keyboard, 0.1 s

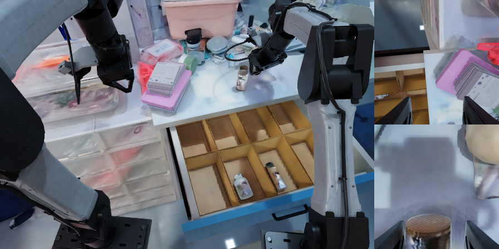R 224 544 634, -15 94 31, 89 0 45, 53. L -165 375 411, 3 99 15, -22 -14 97, 46. Camera 567, -4 80 59, 100 5 0

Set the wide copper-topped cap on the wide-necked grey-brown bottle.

R> f1
